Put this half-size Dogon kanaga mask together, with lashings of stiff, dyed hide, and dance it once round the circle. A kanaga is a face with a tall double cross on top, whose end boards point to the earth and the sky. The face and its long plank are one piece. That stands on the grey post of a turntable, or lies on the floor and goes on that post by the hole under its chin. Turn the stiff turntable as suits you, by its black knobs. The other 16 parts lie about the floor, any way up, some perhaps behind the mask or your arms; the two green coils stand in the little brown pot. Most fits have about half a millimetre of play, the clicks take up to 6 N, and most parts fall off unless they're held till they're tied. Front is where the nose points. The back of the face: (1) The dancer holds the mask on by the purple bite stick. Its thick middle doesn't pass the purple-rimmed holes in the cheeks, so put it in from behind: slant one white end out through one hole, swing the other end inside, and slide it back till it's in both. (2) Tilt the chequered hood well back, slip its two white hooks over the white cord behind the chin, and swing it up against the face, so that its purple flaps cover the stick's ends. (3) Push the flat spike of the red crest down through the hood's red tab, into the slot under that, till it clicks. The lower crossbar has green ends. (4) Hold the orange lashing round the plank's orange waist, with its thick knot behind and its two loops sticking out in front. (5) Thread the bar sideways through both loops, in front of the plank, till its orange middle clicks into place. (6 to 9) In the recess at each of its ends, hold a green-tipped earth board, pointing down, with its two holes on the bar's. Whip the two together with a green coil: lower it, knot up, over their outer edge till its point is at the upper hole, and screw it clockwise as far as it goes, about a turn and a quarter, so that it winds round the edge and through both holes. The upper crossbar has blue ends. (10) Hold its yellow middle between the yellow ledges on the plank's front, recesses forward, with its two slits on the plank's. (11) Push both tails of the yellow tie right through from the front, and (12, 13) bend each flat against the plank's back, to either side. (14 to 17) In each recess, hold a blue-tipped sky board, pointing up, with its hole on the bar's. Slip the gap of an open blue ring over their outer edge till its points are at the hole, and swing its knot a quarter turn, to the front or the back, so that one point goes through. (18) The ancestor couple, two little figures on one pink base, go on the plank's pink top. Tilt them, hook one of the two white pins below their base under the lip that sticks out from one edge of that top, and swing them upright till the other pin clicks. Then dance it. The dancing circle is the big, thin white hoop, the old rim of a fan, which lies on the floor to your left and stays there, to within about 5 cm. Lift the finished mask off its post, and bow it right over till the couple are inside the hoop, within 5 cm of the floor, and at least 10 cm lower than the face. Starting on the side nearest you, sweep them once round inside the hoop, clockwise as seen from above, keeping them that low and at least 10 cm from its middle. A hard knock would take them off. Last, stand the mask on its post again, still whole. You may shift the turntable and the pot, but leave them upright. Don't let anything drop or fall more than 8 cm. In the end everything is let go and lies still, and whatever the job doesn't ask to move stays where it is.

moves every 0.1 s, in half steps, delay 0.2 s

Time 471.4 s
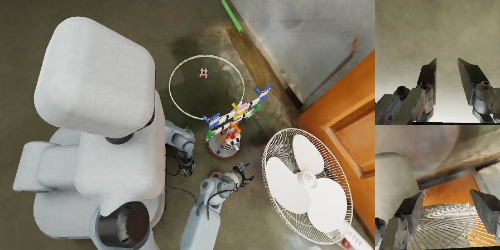C568 R577753298568562539470476592057e495693185 L501805296507590457588514544025e414713355

hold
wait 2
L504504508e502502502
L515516536e510504510
L527530578498496500500e518508520
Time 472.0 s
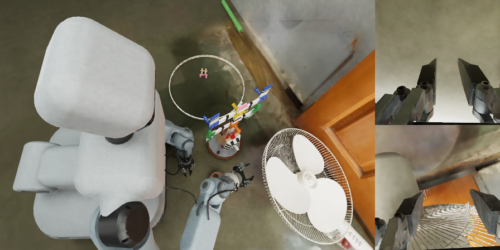C568 R577753298568562539470476592057e495693185 L501805296508590456587515546025e413712355

L546538623498494500500e527512532
L559536657498492498500e535514539
L575524685498488494500e541514543
L582508705496484490500e543512547
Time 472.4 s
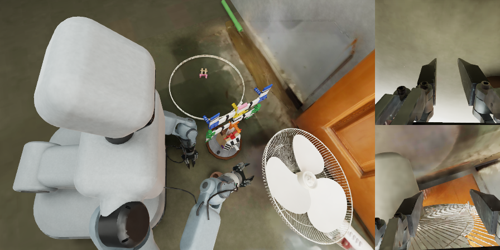C568 R577753298568562539470476592057e495693185 L507809313509588453586517548025e417714359

L590486718494482482500e547510549
L588464724494480478500e547508549
L582444719496480474500e547506547
L574430703497482470500e543502543
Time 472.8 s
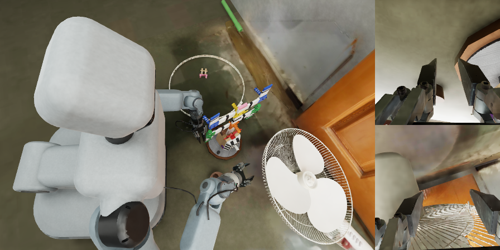C568 R577753298568562539470476592057e495693185 L524808353523584450583511555025e425716368

L559424679497484470500e539500537
L545428649498486474500e535500531
L532442611500488480500e526500524
L519464566500492486500e516500514
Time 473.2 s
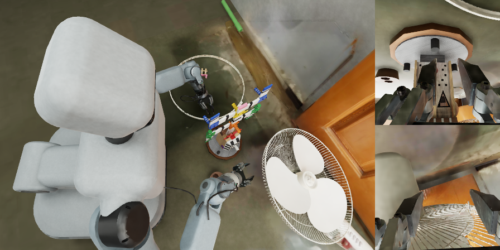C568 R577753298568562539470476592057e495693185 L538793392545575451577495564025e433716377

L508486526500498494500e508500506
L502500506
hold
hold
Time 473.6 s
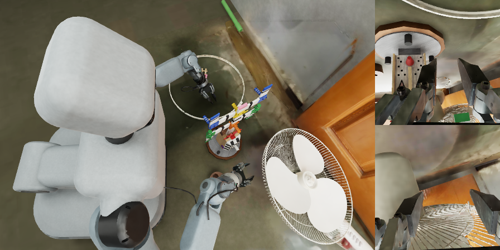C568 R577753298568562539470476592057e495693185 L541787403553571453574489567025e436716380

hold
L506508504502502502500e506500506
L512528512512510506500e518496524
L520554526524518508500e533488543
L523572544534528511500e547480561
L511586570542536517500e559470577
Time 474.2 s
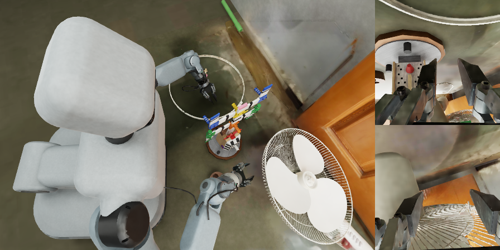C568 R577753298568562539470476592057e495693185 L542791406549575456577487562024e439715383

L500582602548540521500e566460585
L480574636554542523500e564450585
L463554665554544523500e557442581
L443530685553542527500e551436575
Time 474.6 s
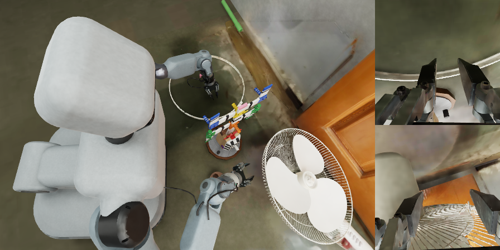C568 R577753298568562539470476592057e495693185 L544807424529592474592480533024e450708398

L433504691549534527500e543436565
L433484673540528523500e531442553
L440478637528522519500e523454538
L460484585516512514500e516472522
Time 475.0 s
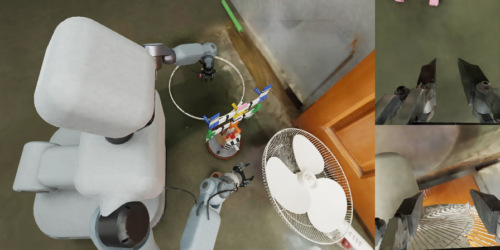C568 R577753298568562539470476592057e495693185 L534810462509599505600491500024e460696413

L483494532506502506500e508490508
L496500504
hold
hold
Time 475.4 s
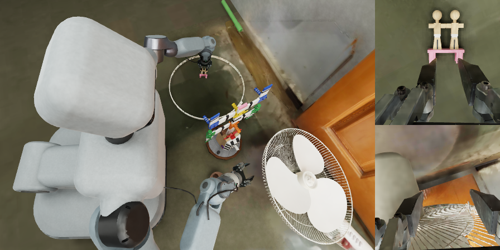C568 R577753298568562539470476592057e495693185 L527807477502599515600499492024e462691418

hold
L502506500500500500540
L500512502500500500540
L500516502500500500534
L498516502500500500515
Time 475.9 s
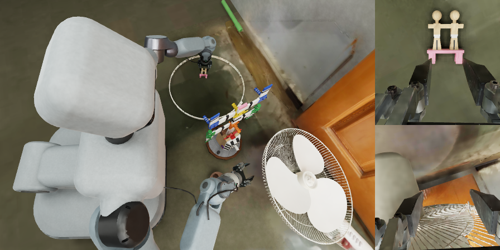C568 R577753298568562539470476592057e495693185 L528808477502599515600499492045e463691417

L500516500498500500505
L498516502e516494504
L500514504e516492504
L496512508
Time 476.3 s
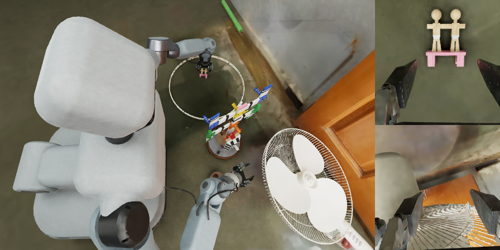C568 R577753298568562539470476592057e495693185 L528811477502599514600499492069e466692416

L498514506
L498514500
L498512500
L498512502
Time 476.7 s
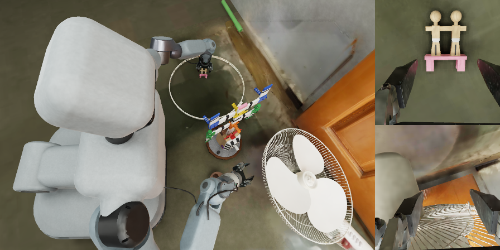C568 R577753298568562539470476592057e495693185 L528814478502599515600499492069e469692416

L500516500
L498516500
L498514500
L498514502
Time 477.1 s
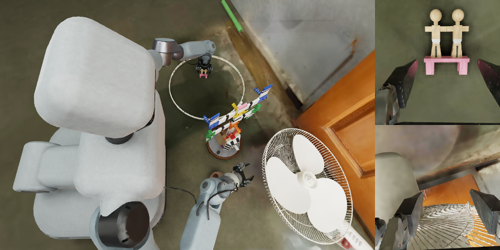C568 R577753298568562539470476592057e495693185 L528817478502599515600499492069e472693415

L500514500e520496500
L498516500e520496500
L494512504
L494510504
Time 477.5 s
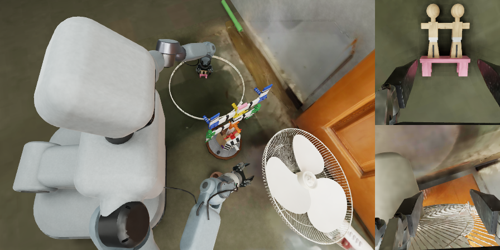C568 R577753298568562539470476592057e495693185 L528820478502599514600499492069e475693414

L500508500
L500504500
hold
hold
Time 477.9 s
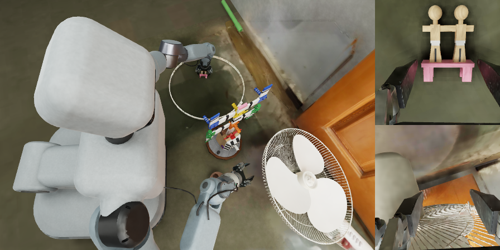C568 R577753298568562539470476592057e495693185 L528822478502599515600499492069e478693413

hold
hold
L500500500500500500460
L500500500500500500460
L500500500500500500460
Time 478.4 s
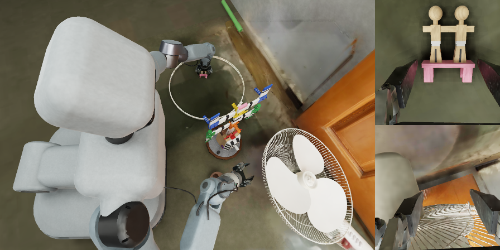C568 R577753298568562539470476592057e495693185 L528822478502599515600499492063e479693413

L500500500500500500460
L500500500500500500460
L500500500500500500460
L500484500
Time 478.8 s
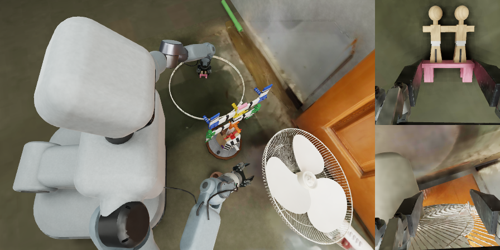C568 R577753298568562539470476592057e495693185 L528822478502599515600499492055e478693413

L500468500
L500436498
L502416492
L508444492
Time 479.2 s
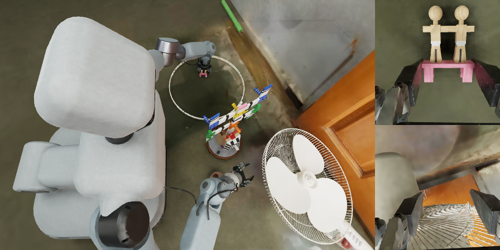C568 R577753298568562539470476592057e495693185 L527817478501599514600500493055e473691415

L510484492
L500504490
hold
hold
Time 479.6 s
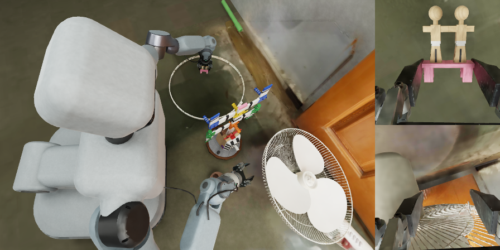C568 R577753298568562539470476592057e495693185 L528808478502599515600499492055e464687420

hold
L502484484506512490490
L507470470512524480490
L505462454512530478490
L509462442512530478490
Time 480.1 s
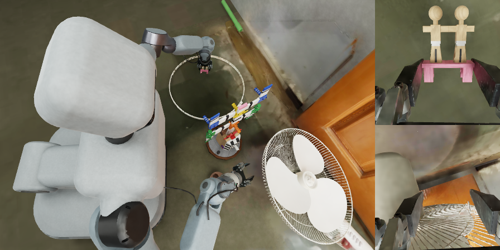C568 R577753298568562539470476592057e495693185 L528806477508598518599494487055e458684422

L507458442512530478490
L505456438512530478490
L505454438512530480490
L505454434512530480490
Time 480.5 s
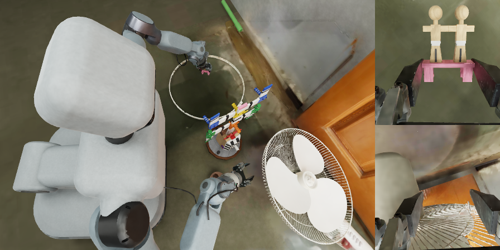C568 R577753298568562539470476592057e495693185 L531797468530592524592479466055e444669428

L505452434512528478490
L503452432512528480490
L503450430512530480490
L505448430512530480490
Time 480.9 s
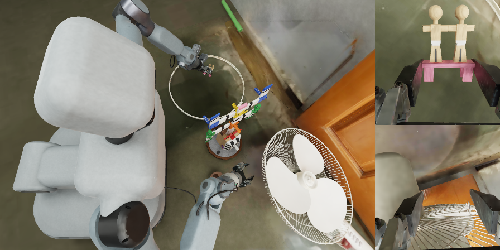C568 R577753298568562539470476592057e495693185 L533786457550583525579469447055e440653432

L503448430512528480490
L505444430512526478490
L507442432510526478490
L511440432510526476490
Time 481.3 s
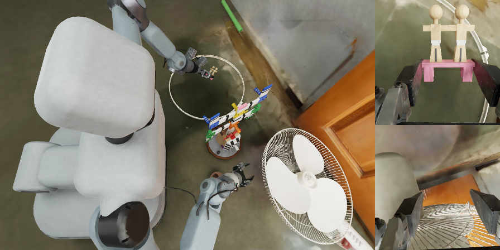C568 R577753298568562539470476592057e495693185 L535774444568571520559464428055e438644433

L511436434512526476490
L509438430512526478490
L511436432512526476490
L511436432512526476490
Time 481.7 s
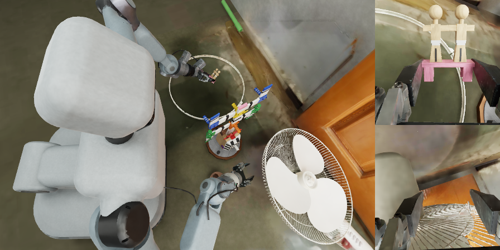C568 R577753298568562539470476592057e495693185 L538761430582556511537463415055e428643430

L509438432512524478490e452510479
L511436430512526478490e445518473
L515432434512526476490
L517430436512526474490
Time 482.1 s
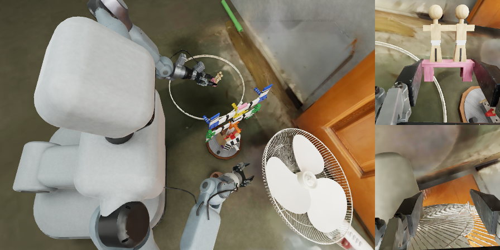C568 R577753298568562539470476592057e495693185 L539748416591541498513467406055e421643427

L515432434512526476490e455524473
L509438434512524478490e443534463
L517430438512524474490
L519428436512526474490
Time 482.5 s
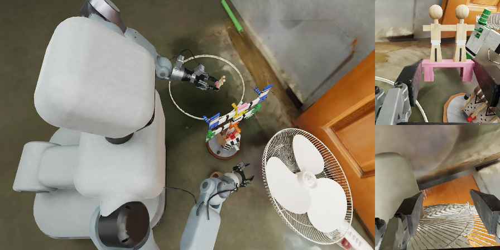C568 R577753298568562539470476592057e495693185 L541735401595526483489476404055e414646423

L515434438514526476490e472534475
L513434436514526476490e465546467
L515432442512524474490
L515432438512526474490
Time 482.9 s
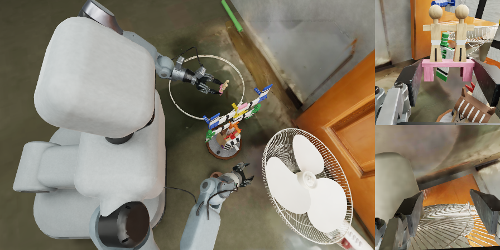C568 R577753298568562539470476592057e495693185 L544722387593512466467489406055e409651419

L513438440514528476490e494546484
L513438440514528474490e490558476
L515436450511524472490
L513440448512526474490
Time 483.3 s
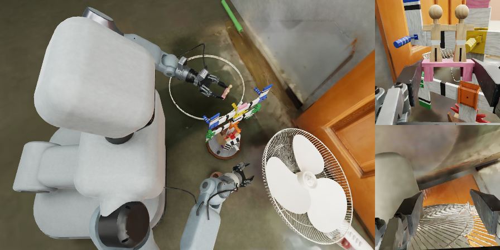C568 R577753298568562539470476592057e495693185 L545709374585500448448505415055e407658416

L511448448514526476490e520548496
L509450450514526476490e518560488
L513448456512524476490
L511450456514526476490
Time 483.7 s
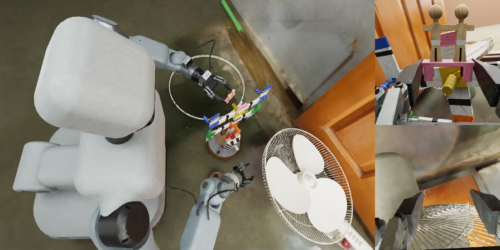C568 R577753298568562539470476592057e495693185 L547698362573491432435523428055e411666416

L507456456516526476490e544548503
L507460460514526476490e546560495
L511458466512526474490
L511460466514526474490
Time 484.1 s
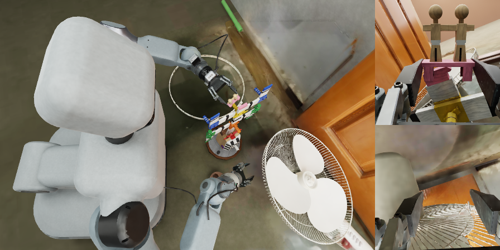C568 R577753298568562539470476592057e495693185 L548688352556487418428541445055e419673418

L508478482508514486490e536528499
L504494498e506530486
L504500504
L504500502
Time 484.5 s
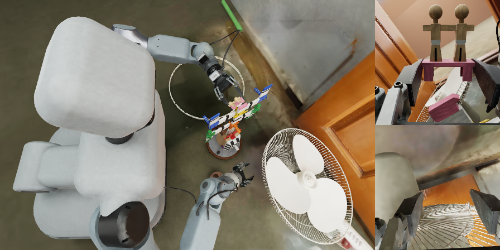C568 R577753298568562539470476592057e495693185 L549682347542486410427554458055e429679420

hold
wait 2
L506512500
L510522500
L508514502e501548468
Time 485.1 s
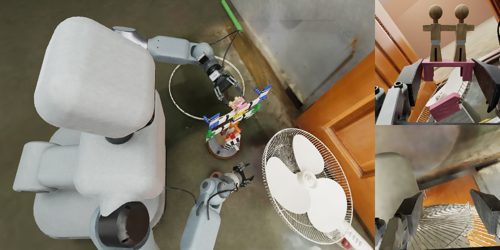C568 R577753298568562539470476592057e495693185 L550683347542486410427554458055e429681418

L508512502e499560458
L510510502
L510512502
L504508500e503542466
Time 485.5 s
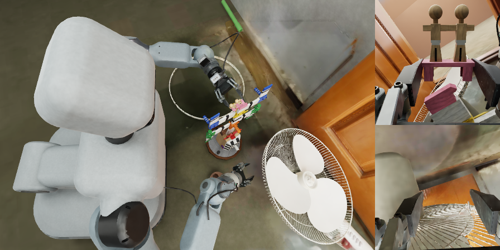C568 R577753298568562539470476592057e495693185 L551686347542486410427554458055e430689413

L504508500e503552454
L508506504
L508510504
L506512502e508528476
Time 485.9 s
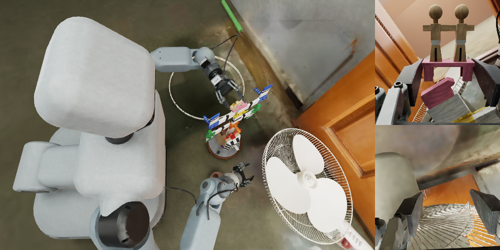C568 R577753298568562539470476592057e495693185 L552689347542486410427554458055e431696407

L504508500e506526476
L504498502
L502498502
hold
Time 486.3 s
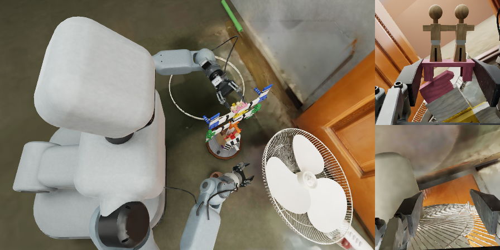C568 R577753298568562539470476592057e495693185 L553691347542486410427554458055e432699404

hold
L504498504
L506498504
L506498506
L508498506
L508498506e512514490
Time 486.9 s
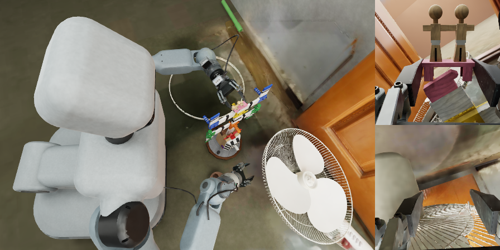C568 R577753298568562539470476592057e495693185 L554690347542486410428554458055e432700404

L508500504e510514488
L510498506
L510498506
L504500504
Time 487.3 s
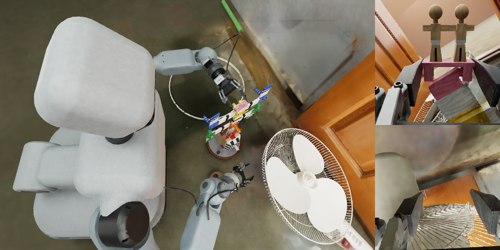C568 R577753298568562539470476592057e495693185 L555690348542486410427554457055e434701403

hold
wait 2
L502500502496500510490
L504502502490500518490
L504502502488500518490
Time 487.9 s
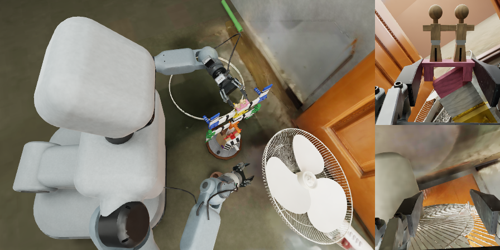C568 R577753298568562539470476592057e495693185 L556690349542486410427553457055e435701404

L502502502490500518490
L504504502490500518490
L502504502490500518490
L502504502488500518490
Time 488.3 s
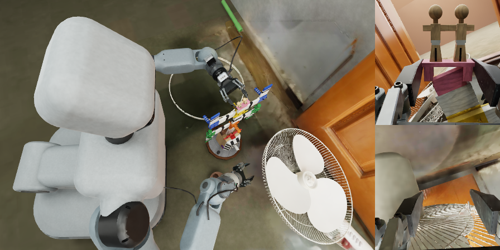C568 R577753298568562539470476592057e495693185 L557690350544486411420539454055e435700405

L502504502488500518490e494478518
L502504500488500518490e494476520
L502506500490500518490
L502506500490500518490
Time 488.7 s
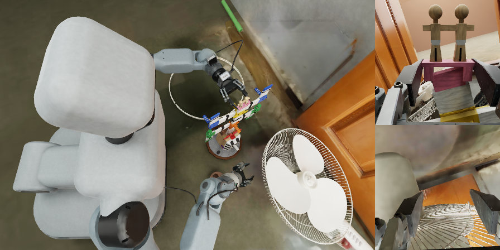C568 R577753298568562539470476592057e495693185 L558691350546484413416524451055e434697407

L502504500490500518490
L502506500490500518490
L500506500490500516490
L500506500490500516490
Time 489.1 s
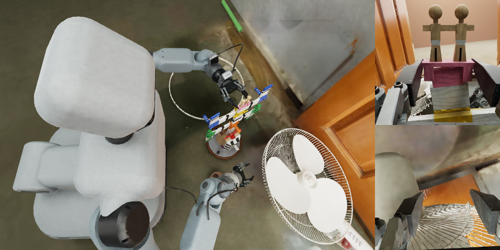C568 R577753298568562539470476592057e495693185 L559691351548484414414509450055e433695409

L500508500490500516490
L500506498494500510490
L500504498
L498504498
